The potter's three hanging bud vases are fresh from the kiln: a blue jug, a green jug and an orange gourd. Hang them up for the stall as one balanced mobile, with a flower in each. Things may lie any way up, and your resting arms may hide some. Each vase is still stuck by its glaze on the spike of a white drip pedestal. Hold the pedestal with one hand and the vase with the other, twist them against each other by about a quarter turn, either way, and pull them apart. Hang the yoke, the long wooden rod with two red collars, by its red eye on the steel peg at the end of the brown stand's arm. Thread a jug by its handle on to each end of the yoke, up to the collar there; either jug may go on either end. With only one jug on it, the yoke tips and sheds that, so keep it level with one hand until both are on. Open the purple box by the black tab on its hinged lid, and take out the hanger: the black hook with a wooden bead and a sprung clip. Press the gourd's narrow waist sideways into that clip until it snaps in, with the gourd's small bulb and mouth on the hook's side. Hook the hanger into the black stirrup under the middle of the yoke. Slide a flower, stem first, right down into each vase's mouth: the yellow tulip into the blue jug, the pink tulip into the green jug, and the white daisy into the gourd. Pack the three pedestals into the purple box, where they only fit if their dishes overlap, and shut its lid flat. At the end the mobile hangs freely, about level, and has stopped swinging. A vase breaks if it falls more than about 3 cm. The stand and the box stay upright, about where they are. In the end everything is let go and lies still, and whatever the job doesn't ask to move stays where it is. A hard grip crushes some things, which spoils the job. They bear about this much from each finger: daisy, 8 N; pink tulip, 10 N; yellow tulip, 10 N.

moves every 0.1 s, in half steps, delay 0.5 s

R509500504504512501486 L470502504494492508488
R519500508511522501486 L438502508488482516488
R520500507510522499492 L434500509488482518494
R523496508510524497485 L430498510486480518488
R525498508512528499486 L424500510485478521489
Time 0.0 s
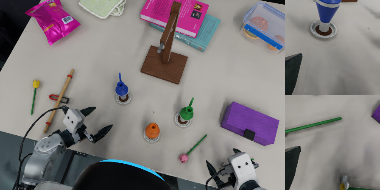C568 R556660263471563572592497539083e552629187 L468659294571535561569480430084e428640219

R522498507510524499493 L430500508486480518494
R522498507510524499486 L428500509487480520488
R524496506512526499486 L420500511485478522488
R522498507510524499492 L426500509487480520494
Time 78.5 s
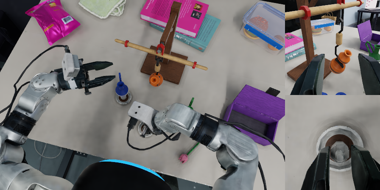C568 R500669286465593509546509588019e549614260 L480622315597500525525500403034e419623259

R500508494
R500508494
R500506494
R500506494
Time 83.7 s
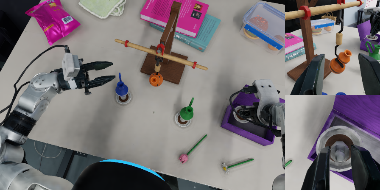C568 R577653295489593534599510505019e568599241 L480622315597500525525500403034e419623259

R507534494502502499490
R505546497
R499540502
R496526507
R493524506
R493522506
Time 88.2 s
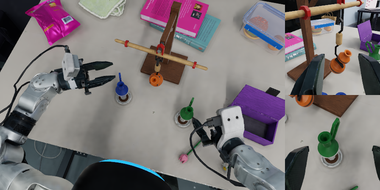C568 R541636287470551580595511529065e571603209 L480622315597500525525500403034e419623259

R496544486510494499500
R495538487506494500500
R495532487504496501500
R493526487504496501500
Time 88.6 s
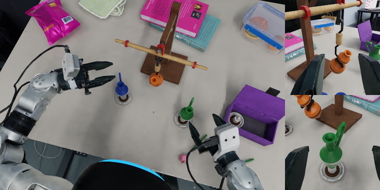C568 R539640286464528589593504536065e567617201 L480622315597500525525500403034e419623259

R491520490
R491520490502496501500
R491520490
R491520490502496501500
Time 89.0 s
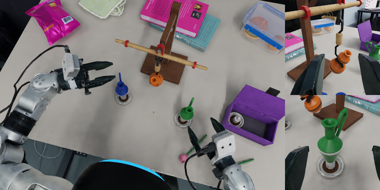C568 R540647285462522590592501538065e564624199 L480622315597500525525500403034e419623259

R492512492
R490506494
R490502494
R490502494
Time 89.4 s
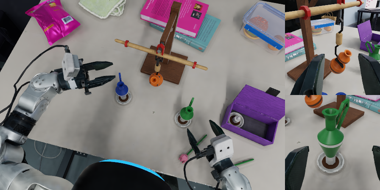C568 R540650284462520590592500539065e562626198 L480622315597500525525500403034e419623259

R490502494
R490502494
R491502496
R493500496
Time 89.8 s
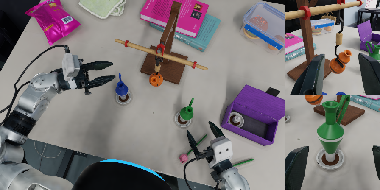C568 R540652283461519590592499540065e561628198 L480622315597500525525500403034e419623259

R495500497
hold
hold
hold
hold
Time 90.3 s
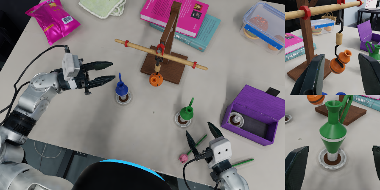C568 R539652283460519590591500540065e561628198 L480622315597500525525500403034e419623259

R487508522
R477514539
R481518536498498499500
R487522528495498497500
R489518528
R489514530
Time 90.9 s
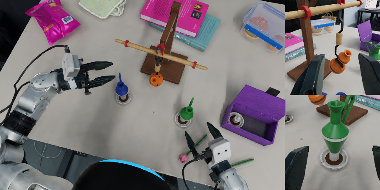C568 R538652283460518590591500541065e561628198 L480622315597500525525500403034e419623259

R492512519
R496510516
R496506516
R496506518
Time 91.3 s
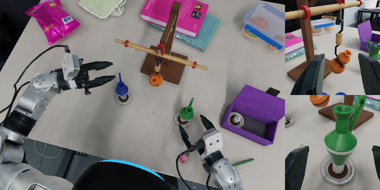C568 R534653289458518589590500543065e560633204 L480622315597500525525500403034e419623259

R494506518
R496506518
R497504513
R499504511
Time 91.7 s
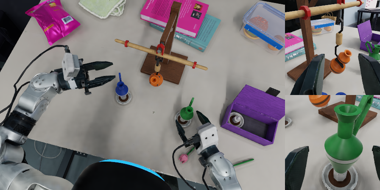C568 R533655293458519589590500543065e559635207 L480622315597500525525500403034e419623259

R498500509500502500462
R500500506500500500462
R501500504500500500476
R501498504500500500486
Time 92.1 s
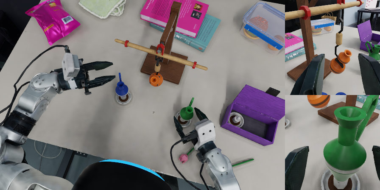C568 R532656295458519589590500543065e559636210 L480622315597500525525500403034e419623259

R501498504499500498486
R501498504499500498486
hold
hold
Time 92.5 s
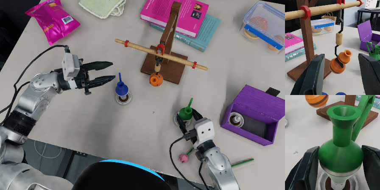C568 R531656296459519589591500542042e559637210 L480622315597500525525500403034e419623259

hold
hold
R498480501 L513518478507496504514
R498458501502500501490 L526534458515492509514
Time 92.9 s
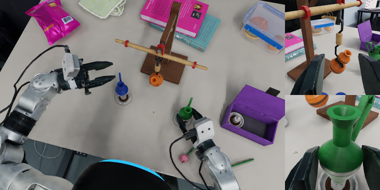C568 R531656297459519589591500542042e559637211 L480622315597500525525500403034e419623259

R498450501 L533532452519492509508
R490446501509500504490 L537524451522492507516
R481448499513498503490 L538532447523490508515
R481452497513498503490 L534534448521492509508
R469456494517496502490 L538534447521492509519
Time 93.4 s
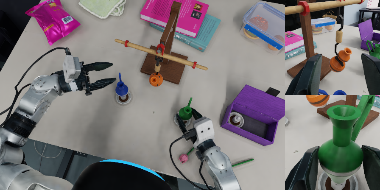C568 R531655296458521588590499543042e559636211 L481625313596502528528501404043e418623257

R460458490521494503490 L539538444521490509518
R456462489523492502490 L537538445519492509509
R451464486524492504490 L539538442519492509500
R451466486524492504490 L537538443517492508500
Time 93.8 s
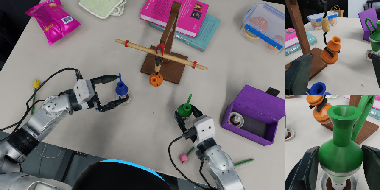C568 R529647296457516589590498544042e561634210 L486632304594504535534513407062e416626250

R453468486523492502490 L535538445515492509500
R464474489519494501490 L528530456512496507500
R468476490515494502490 L519518470505500505500
R468478490516494504490 L511508480
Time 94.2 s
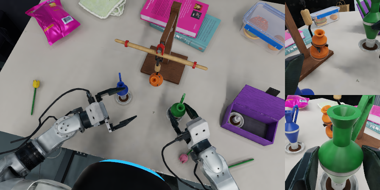C568 R522641295453507588588494547042e560635210 L492638296591505542540525412079e417630245

R471478491516494504490e482516501 L507504486
R475480492513496503490 L507502488
R480486495509496502490 L505504488
R481488492509496502490 L505504488
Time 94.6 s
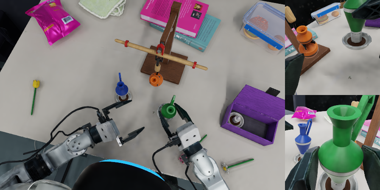C568 R515637293449497586586489550042e557638210 L497644290588505548543535417079e419634240

R481486492509496504490 L504502491
R481484492509496504490 L504500493
R484488494507498502490 L503498495
R489490497
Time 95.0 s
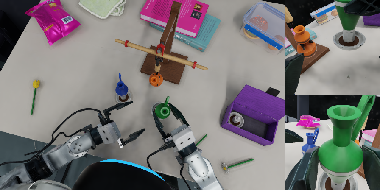C568 R511634292447490584585486552042e555640211 L497644289588506548543536417079e419634240

R491490498
R493492498
R495494497
R495494497
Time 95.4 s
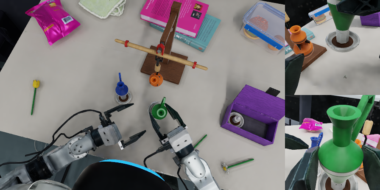C568 R508633291446487583584484553042e554641211 L498645288588506547542535416079e419634240

R495494497
R498494499
R498496499
hold
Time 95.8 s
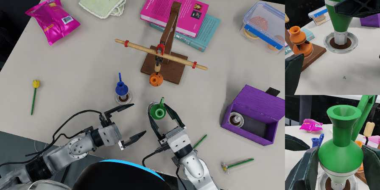C568 R508632291445486583584483552042e554641211 L498644288588506547542535416079e419634239

hold
hold
hold
L522504515
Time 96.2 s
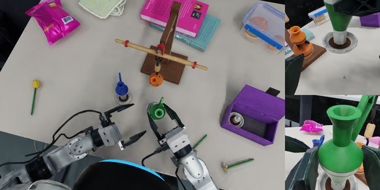C568 R507632290445485582584484552042e554641211 L498644288588506547542535416079e419635240

L540508525499502498500
L535512524
L529518517
L529512517
L529508517
L520510511
L515508509
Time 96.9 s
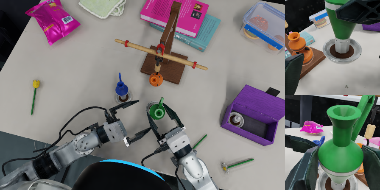C568 R507632290445485582584484553042e553641211 L502644290589504546542535416079e422638243

L515504509
L517502510
L517502510
L515502510
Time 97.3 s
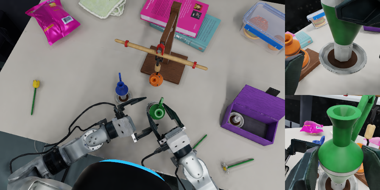C568 R507632290445485582584484553042e553641211 L507645293589505546542534416079e426641246

L510502508
L508502506
L508500506
L505498505502502499460
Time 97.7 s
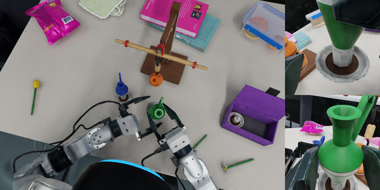C568 R507632290445485582584484553042e553641211 L510646294589505546542534416079e429642248

L503498503502502499460
L502498501502502499474
L502496501502502499485
L502494501502500499485
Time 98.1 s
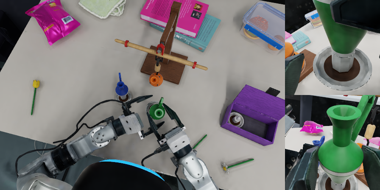C568 R507632290445485582584484553042e553641211 L512646295589506546541534415079e430643249

L501496502501500498485
L501496502
L501496502
hold
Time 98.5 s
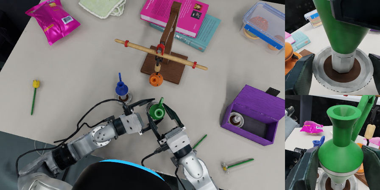C568 R507632290445485582584484552042e553641211 L512647296589506545541534415056e431643249

hold
R499502498500484494490 L502498499500514506490
R498502499501470489490 L501500498499528511490
R497502497500458485490 L500500494497538513490
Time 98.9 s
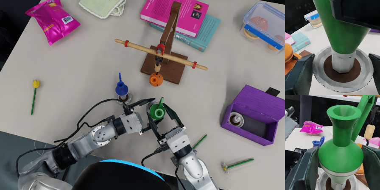C568 R507631290446485582584484552042e554641211 L512647296589505545541534415056e431643250

R497502497500458485490 L500502494495538514490
R499500496500458485490 L500500492495540514490
R499500496501458487490 L500500492495540512490
R501500496501456487490 L500498492495540512490
R501500496500456485490 L500498492495540512490
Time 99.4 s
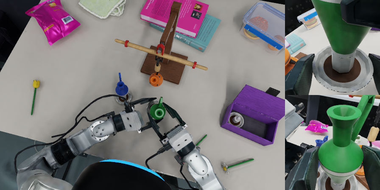C568 R507632290437487576577479560042e556639214 L513647295593510536530537412056e430641253

R503500495500458485490 L498498492495538512490
R503500495500458485490 L498498492495538512490
R503498497501460487490 L498500494495538514490
R506496498501460487490 L497500497495538514490
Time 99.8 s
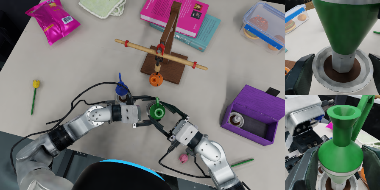C568 R506632290418494557557472578042e560636220 L513647294597519512505537407056e430637260

R506490498498474492490 L498504501496526507490
R506486498499486498490 L497506505496512501490
R504480499499502504490 L496506509497498497490
R505474503502510506490 L497506513497488497490
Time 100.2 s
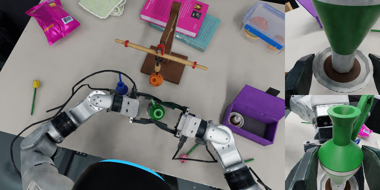C568 R506632288406502533530467589042e562633228 L513648293595528488478534409056e434634267

R505476505502516508490 L498504515498482494490
R508480508502518508490 L500498515500480494490
R509482512502514506490 L497494513501486496490
R509484512503510503490 L497492511501492498490
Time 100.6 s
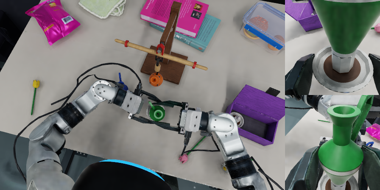C568 R505633287402508518514467593042e562631233 L513649291591532472462532413056e438633271

R509488512502506501490 L497494511
R511490512502506501490 L494496510
R511492510 L494496510
R511492510 L494496510
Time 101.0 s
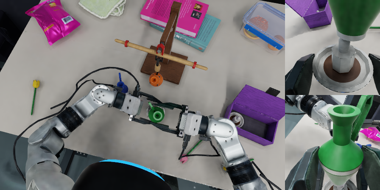C568 R505631286403504523520468592042e562631231 L513650292593529479470532410056e437635269

R508492508 L496496507
R506494507 L497498505
R505496505
R503498503
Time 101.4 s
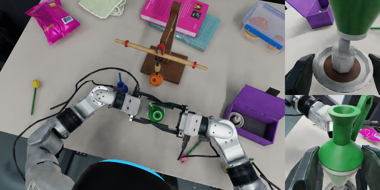C568 R505630286403504524522468592042e563631230 L513650292594529481472532410056e436635269

hold
hold
hold
R521508494497502495490
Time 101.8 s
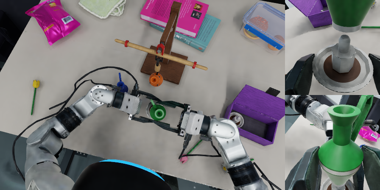C568 R506629287404503526524467591042e563630230 L512650293594529482473533410056e436635269

R540514487493504489490
R546524486487512483490
R538526486484514479490
R530530488479518475490 L488502503499498502490
R527532493476520473490 L475504507497494503490
R526536495474522472490 L500516500489486505490
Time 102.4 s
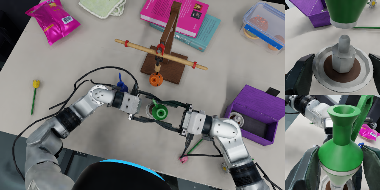C568 R508630287404506527524468591042e564629229 L512650293594529482473533409056e436634269

R526538497475522469490 L534526489481482507490
R527538499476522471490 L561538482477478508490
R527536501476520473490 L569546478476478510490
R521528503482516480490 L557542481480482511490
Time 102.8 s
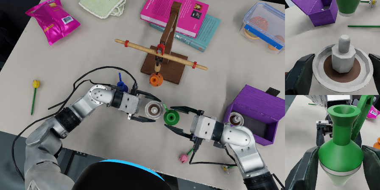C568 R516635285409523535528473592042e568623223 L511650294594530483474532409056e436635268

R524532506480516478490 L557544481480484511490
R530536511479518475490 L561544480482482511490
R527530509482516478490 L551536480486486508490
R532536512479518476490 L538540488490488509490
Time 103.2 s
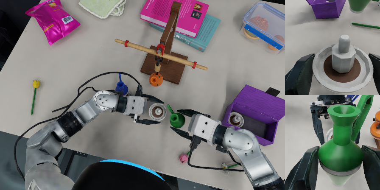C568 R521640285420544541536480591042e571616221 L516655293595531491485520403056e437636267

R538540517476520473490 L536542488492490508490
R544544528473524468490 L528542488493494506490
R551550530472526466490 L516538492
R557552537472528464490 L509524494
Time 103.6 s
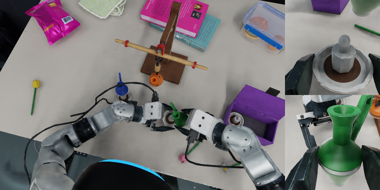C568 R524644287431558543542484589042e571613223 L527662291594535498495506400056e443641266

R560552540472528464490 L510514489
R563550543472528464490 L509504487502504499517
R566550547471528462490 L509500487502504499517
R567548551471526462490 L507500488502504499512
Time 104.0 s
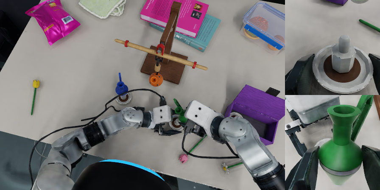C568 R529649291445572541549488587042e571612230 L531669290592539502503499400056e448643265

R567544551474526463490 L507500488
R556532533482520472490 L507500488
R552528526486518477490 L508498490
R544524526488514478490 L505498495
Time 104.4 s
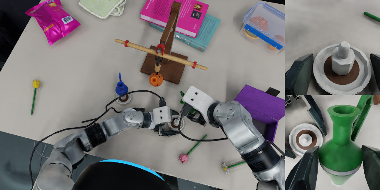C568 R536656299465587536558490581042e566611241 L531671290592540503504499400064e449644265

R537522532491512480490
R534512520493508483490
R530514511496506486490
R523514508499504488490
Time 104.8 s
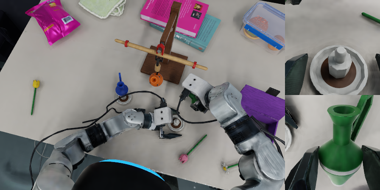C568 R543662307484595526566491575042e559611253 L532671289592540502503499400071e449644265

R517516510499502490490
R517512508499502490490
R516512504500502492490
R513514503500500492490
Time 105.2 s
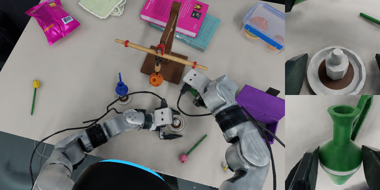C568 R547666310492598520569491572042e553611258 L532671289592540502502499400071e450644264

R513516501500500494490
R511512501500500494490
R511508501500500494490
R511506503500500494490
